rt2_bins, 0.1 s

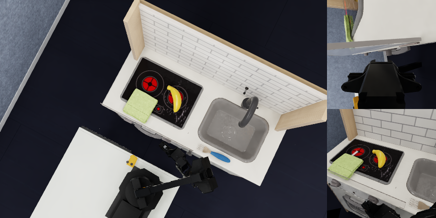R 186 10 -30, 22 86 -46, -11 -44 -89, 25. Camera 147 0 1445, 11 6 -99, 50 -86 1

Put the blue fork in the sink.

0 127 126 133 115 133 121 139
